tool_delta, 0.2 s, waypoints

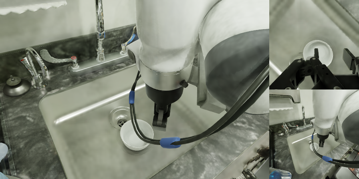R 105 368 275, 19 97 14, -21 18 -96, 48. Camera 455, 6 71 70, 100 -9 0

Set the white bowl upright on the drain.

R467519518505497496501
